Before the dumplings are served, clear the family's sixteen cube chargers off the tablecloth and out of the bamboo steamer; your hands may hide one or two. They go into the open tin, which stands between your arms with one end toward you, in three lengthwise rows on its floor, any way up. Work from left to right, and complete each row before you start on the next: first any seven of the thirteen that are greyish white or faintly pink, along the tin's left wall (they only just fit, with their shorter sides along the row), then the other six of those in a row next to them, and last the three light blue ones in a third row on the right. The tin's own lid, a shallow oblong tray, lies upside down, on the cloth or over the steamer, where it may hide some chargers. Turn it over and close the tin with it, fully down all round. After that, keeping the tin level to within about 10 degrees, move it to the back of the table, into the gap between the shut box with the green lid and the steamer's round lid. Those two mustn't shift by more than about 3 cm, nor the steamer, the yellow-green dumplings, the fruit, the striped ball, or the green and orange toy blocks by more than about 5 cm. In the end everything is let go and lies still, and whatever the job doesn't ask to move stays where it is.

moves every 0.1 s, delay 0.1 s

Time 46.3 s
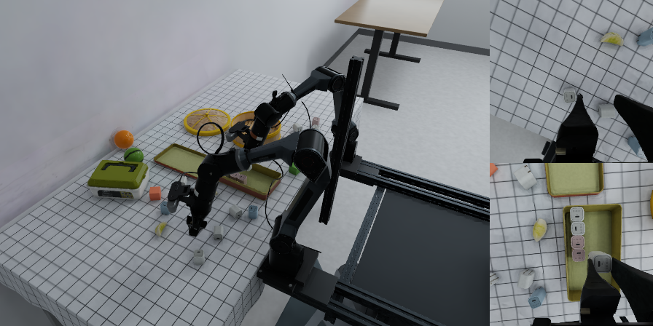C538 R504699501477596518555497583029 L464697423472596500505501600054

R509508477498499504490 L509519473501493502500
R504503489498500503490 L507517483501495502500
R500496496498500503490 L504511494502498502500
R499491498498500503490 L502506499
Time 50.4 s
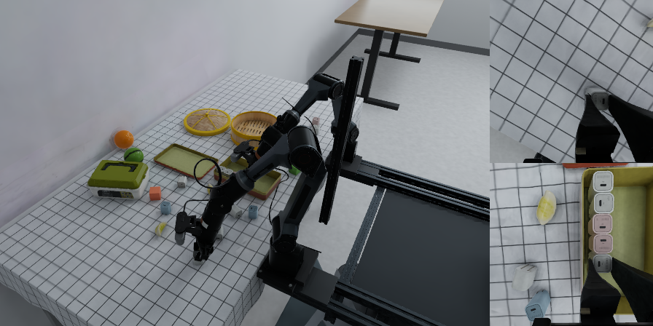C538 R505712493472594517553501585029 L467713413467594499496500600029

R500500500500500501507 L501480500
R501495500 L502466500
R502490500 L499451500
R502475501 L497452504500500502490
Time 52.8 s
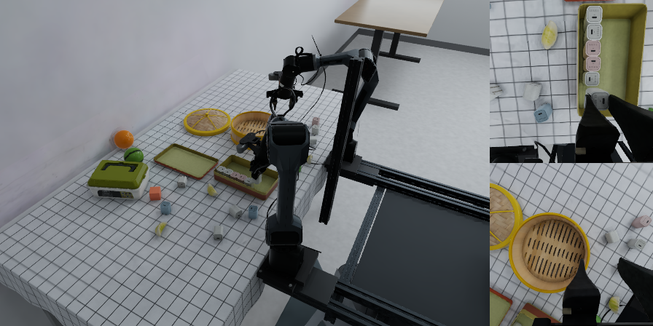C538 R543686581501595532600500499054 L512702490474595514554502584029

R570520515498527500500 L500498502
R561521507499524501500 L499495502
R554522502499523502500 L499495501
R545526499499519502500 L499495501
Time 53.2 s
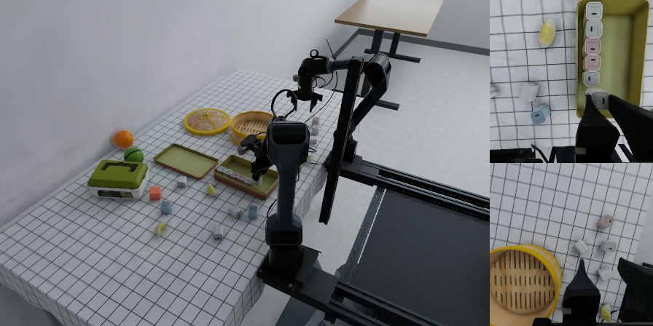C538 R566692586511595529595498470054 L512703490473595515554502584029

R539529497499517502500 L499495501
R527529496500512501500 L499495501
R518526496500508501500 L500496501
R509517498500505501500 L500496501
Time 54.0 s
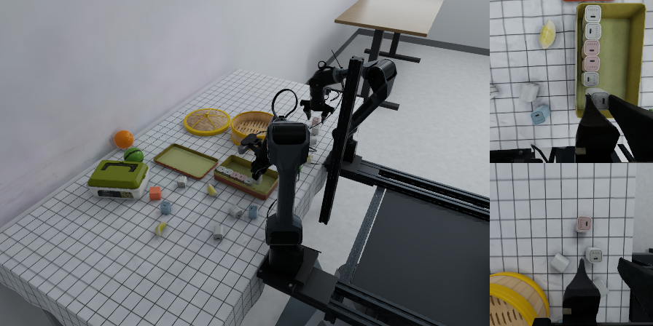C538 R579703586514595526588500452054 L512702490473595516554501584029

R503503497
R503503497
R503503497
R502503498
R501502499
hold
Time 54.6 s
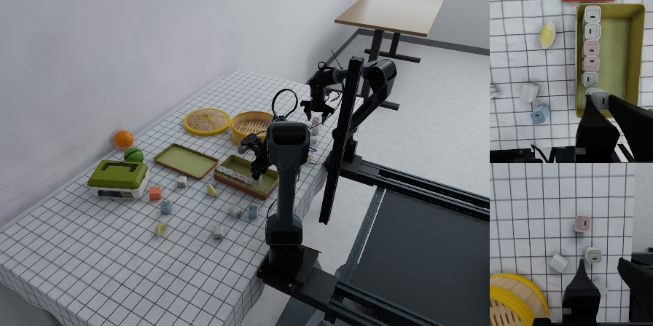C538 R580704585515596526587500451054 L512702490473595516554501584029

hold
hold
R500506500 L501499499501500500490
R500511501 L503498498502500501490
R500519503501499500500 L503499498
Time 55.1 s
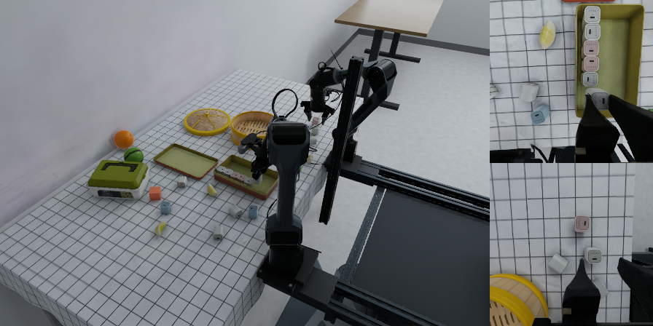C538 R580705585514595526587500451054 L512702490473595517553501585029

R500524504 L503500497
R500523504 L502505498
R500520504 L501510498
R500512503501501501489 L500516499
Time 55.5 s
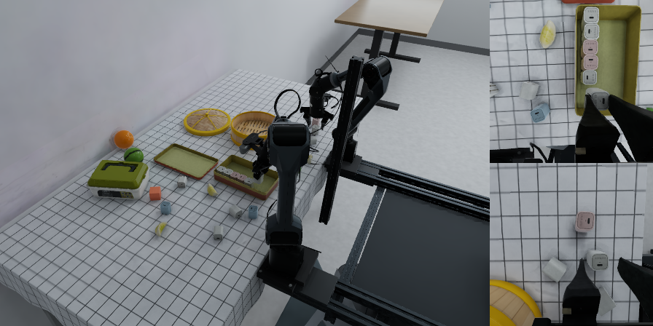C538 R580712586515595526588499452054 L513702490472594518553500585029

R500505502501501501489 L500521500
R500501501501501500468 L500524500
R500500500500500500474 L499526500
R501501500500500500486 L496522500
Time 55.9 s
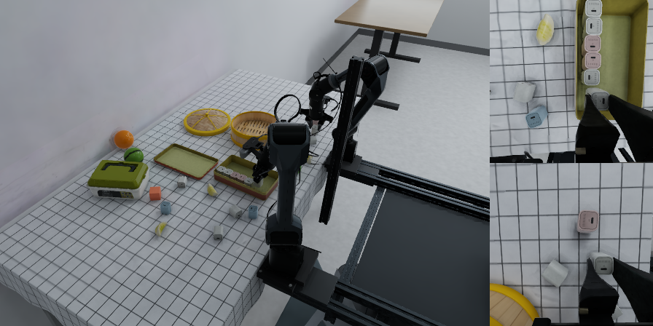C538 R580714587514595527587501451031 L513706490472594519553499585029

R500501500500500500489 L494518500
R501500499500500500489 L493512500
R501500499500500499489 L493509499
L495507498
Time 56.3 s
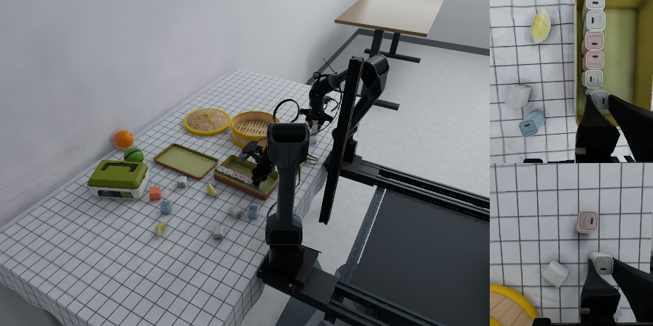C538 R580714587514595528587501451029 L512710490472594519554499584029

L496507498
L497507498
L497507498
L497507498
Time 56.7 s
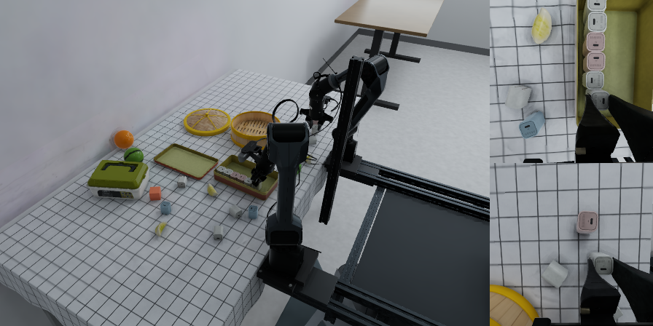C538 R580714587514595528587501451029 L512710490472594519553499584029

L498506498
L499504499
hold
hold
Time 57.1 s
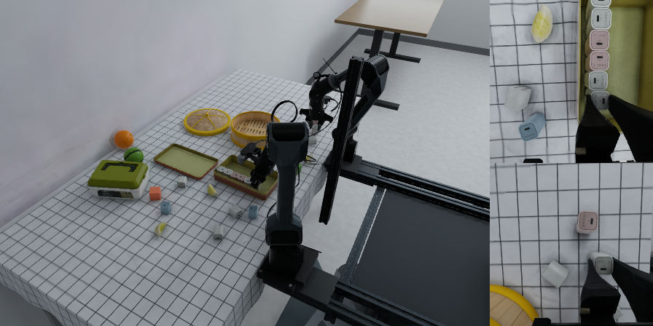C538 R580714587514595528587501451029 L511711490472594518553500585029

hold
hold
R500489500 L500500499501501500514
R500479500 L500500499501501500506
R500464500 L500495500
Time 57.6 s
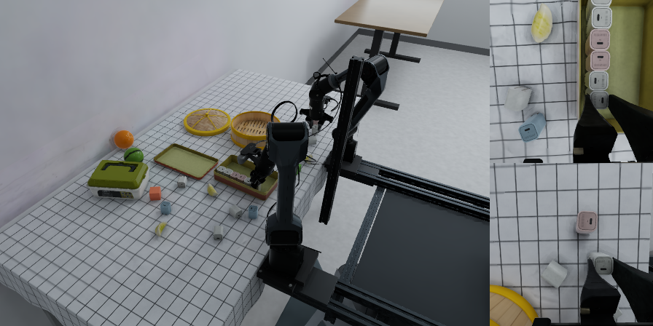C538 R580714587515595527587500451029 L511712490472594518554500584035

R498452501 L500489501
R495456501500498502490 L495475504501498500500
R493464500500497502490 L491463508501496500500
R483474499500493502490 L479460514501492499500
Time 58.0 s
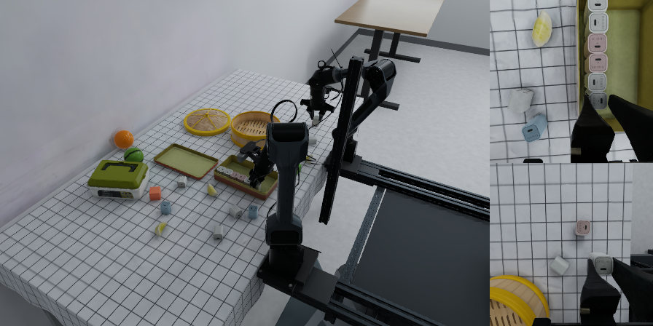C538 R580702587516595527587499452029 L510709491471594518555500584035

R475479500501490502490 L468464518501489499500
R463479498501486502490 L453471521500486498505
R455479497500483501490 L443479522499484498505
R446478491500480501490 L432488519499482498511
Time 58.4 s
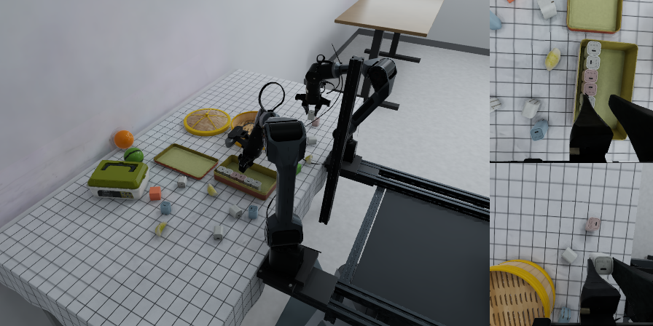C538 R572695587512595529593500462029 L498698498469594516544499590038

R441478486500478501490 L425492515499481498509
R435478476500476501490 L420498508499481498513
R433479468500474501490 L419503502500482498509
R431482456500472502490 L424510495500484497507
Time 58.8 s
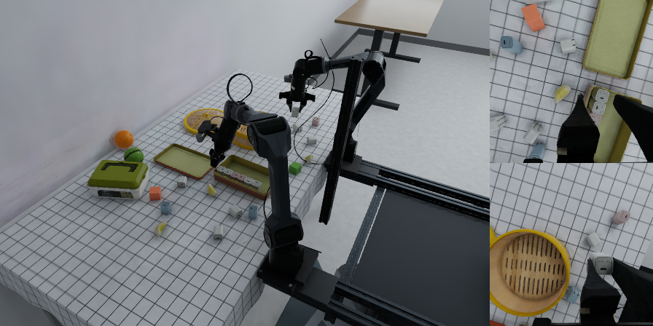C538 R552689581504595531599500487029 L471696503467594509524500597054

R432484448500471503490 L429514491501485497500
R435488436500470503490 L444517490501488498500
R439490428500470503490 L456518490501490498500
R447495419500470502490 L476514495501494498500
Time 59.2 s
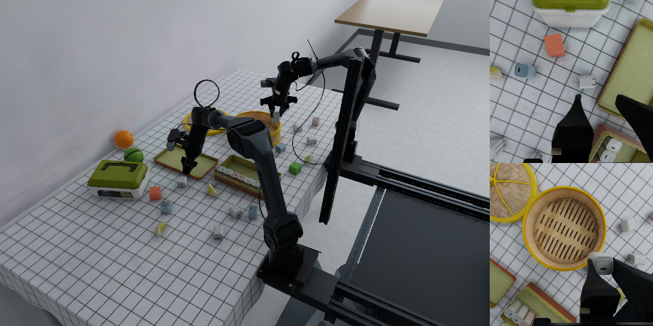C538 R530686563492595530598501522029 L448702498468595502507500600059

R454498413500471502490 L489509500501497499500
R466502409500472501490 L498502504
R474505407500474501490 L500498506
R486507408501476501490 L501497506503500500500
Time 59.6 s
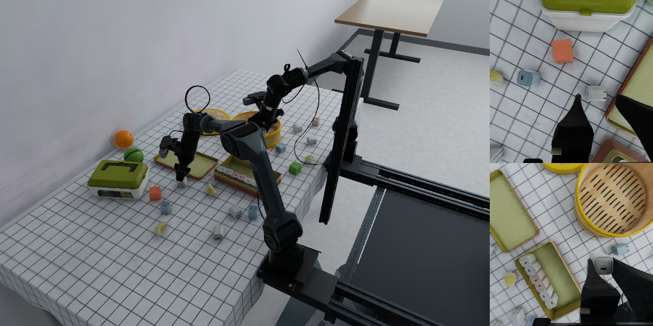C538 R516688533483595526584501554029 L444706496469595499504502600059

R493508410501477501490 L501497506
R501510418500479501490 L501497506
R506510424500481501490 L501497504
R509515436499484502490 L501497503
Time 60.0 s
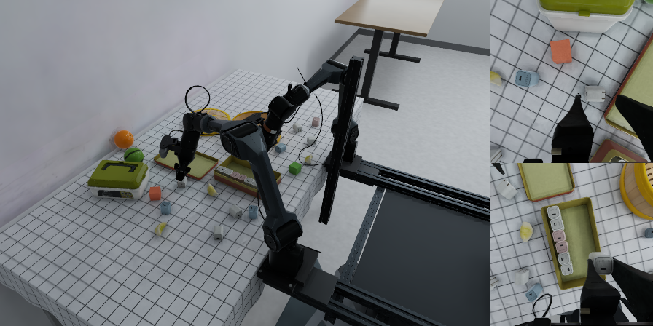C538 R515693504478595522567498574029 L443706497469595500504501600059

R509518443499486502490 L500498502
R505518460498491503490 L500498501
R501516471498493503490 L500498501
R497508484497497503490
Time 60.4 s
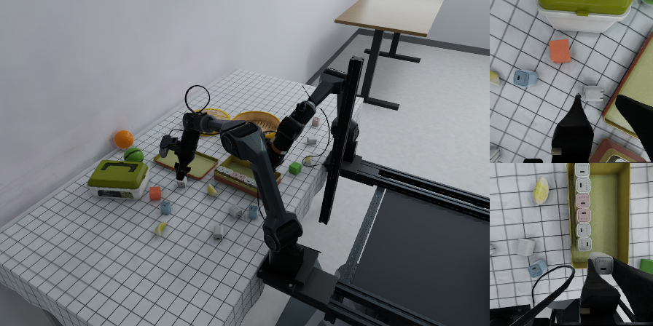C538 R519701488476595520555496583030 L444706497469595501503500600059

R497502493498498502490
R497498498
R497497499
R497496499
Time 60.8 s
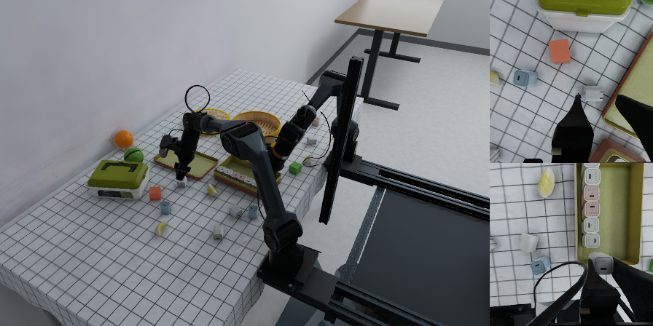C538 R519703485475595519554497584030 L443706497469595501503500600059

R497496498
R497496499
R497496499
R498497500
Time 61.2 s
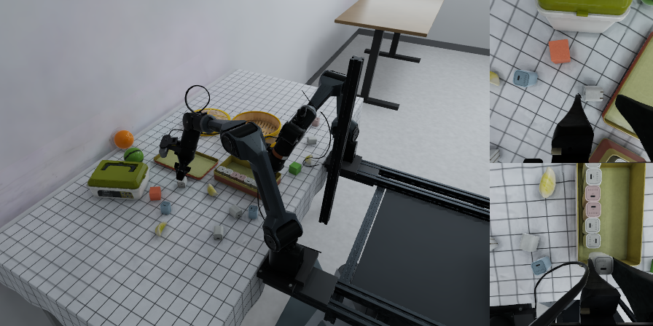C538 R519704485474595518553498585030 L443706497469595501503500600059

R499497500
R499497499
R499497500
R500498500
R500498500
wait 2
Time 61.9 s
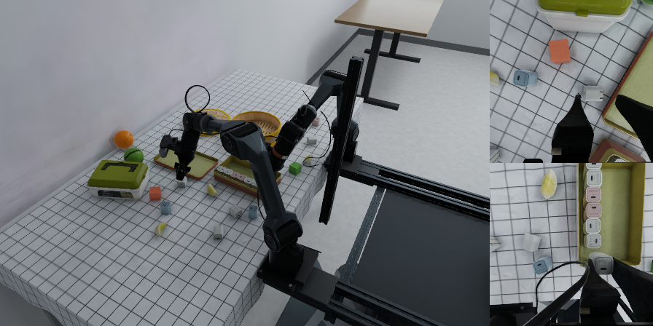C538 R519703485474595518553499585030 L444706497469595501503500600059

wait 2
R500502500 L500505500
R500504500 L500511501
R499507500 L500519501
R500510500 L501527501
R500514501 L501530499
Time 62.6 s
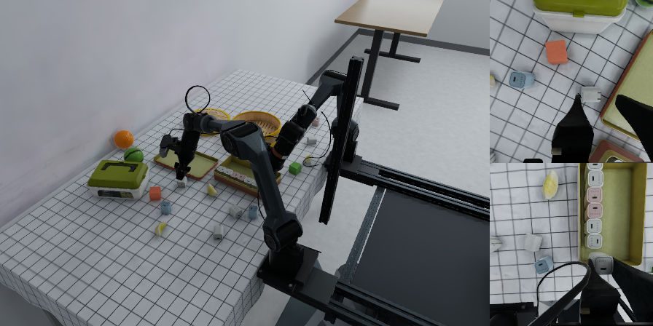C538 R518703484473595517553500585030 L443707499468595504504498600059

R501517501502500500490 L501530498498501499500
R501519500 L500523497497501499488
R500521500 L500516497497500499488
R501523500 L500512496497500499468
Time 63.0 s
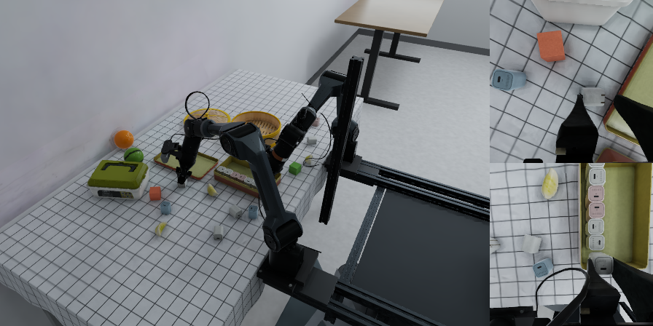C538 R518706485472594517553501585030 L444712499469595504505497600051

R501523500 L500510496498500500474
R501520500 L500509496498500500487
R502516500 L500510496498500500490
R502512501 L500509496498500499490
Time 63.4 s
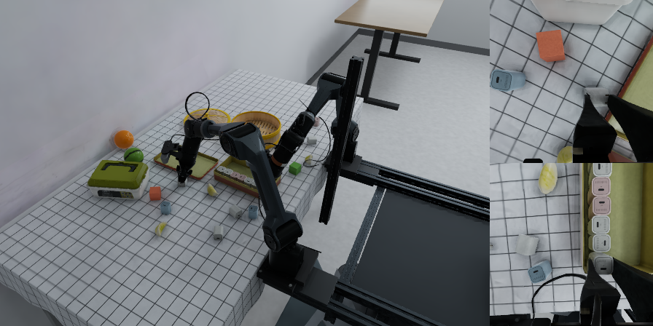C538 R517710484472594517553501585030 L443713499468595504505497600028

R502510502 L501509496
R502509502 L502509497
R503509502 L502508497
R503508502 L501507497
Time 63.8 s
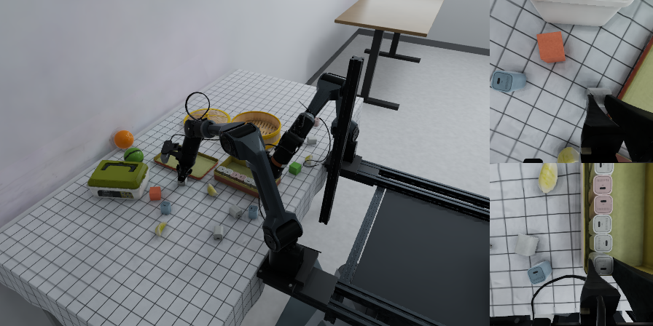C538 R517711484471594517553501585030 L443713499468595504505497600023

R503508502 L501507497
R502507501 L501507497
R501504501 L502506498
L502506498
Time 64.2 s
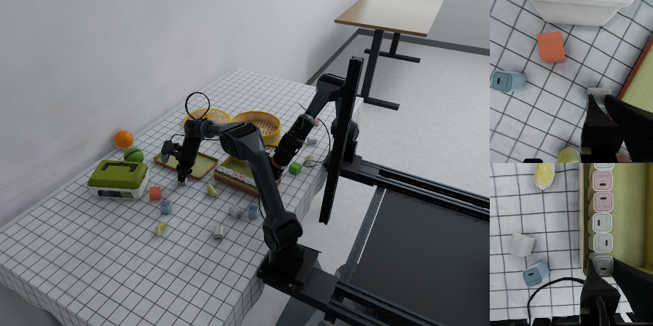C538 R518713485473594518553499585030 L443713499468595504505497600023

L502506498
L502506498
L502506498
L502506498
L502506498
L502506498
L501506498
R500500500500500500514 L501497497
R500500500500500500506 L502489497
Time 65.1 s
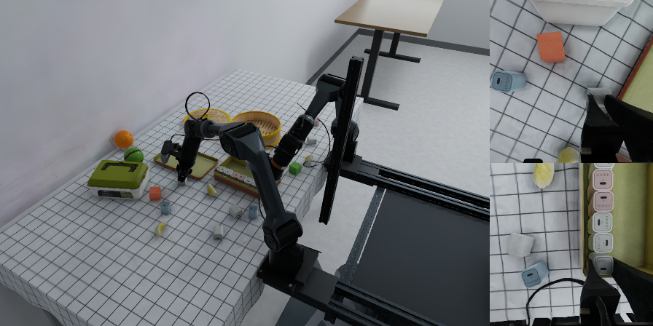C538 R518713485473594519553499585031 L443713499468595504505497600023

R500496500 L503475489498502498500
R500492500 L503461483498505498500
R500483500 L506455469499508498500
R499474499 L505451461501510499500
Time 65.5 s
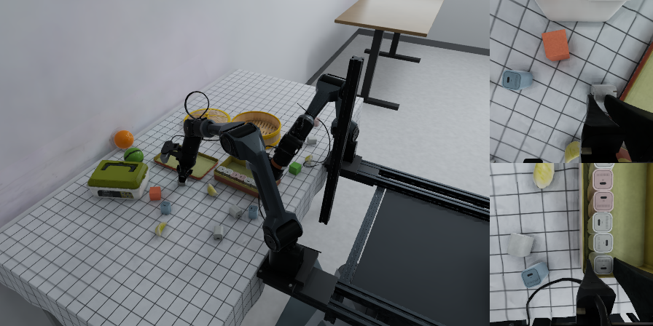C538 R518713485473594519553499585035 L445711495471596501509502600023

R494476499499500500510 L508452453503513500511
R490482499499500499510 L512455449503516500511
R488490499499500499525 L519458445504518501517
R486495500499500498520 L523461444505519502511
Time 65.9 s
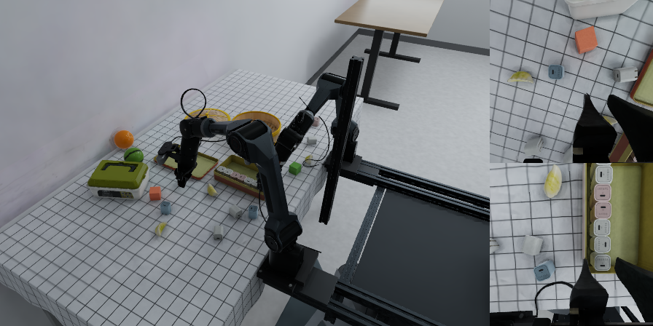C538 R516707483471594517552500585049 L449701478477597502523503597036

R490504501500501498516 L528466446506520504516
R495509501500501498506 L531470447506520505511
R499516501 L534477453506519506506
R499521500 L535481457506519507500
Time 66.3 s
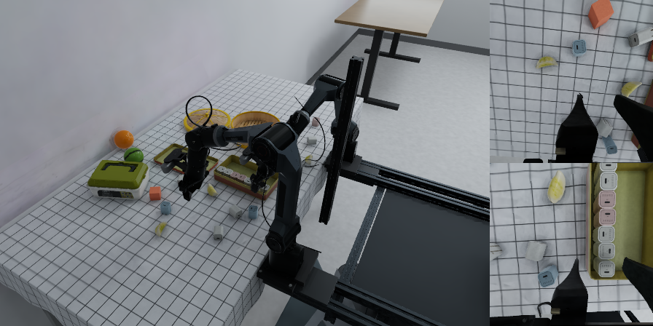C538 R513708484473595518552499585069 L460695458480598509543500590054

R499520501500501499486 L533487465505517508500
R499515501500501500486 L531490470505515509500
R499507502500501500465 L525491478505512509500
R498503501500501500471 L519492484505510508500
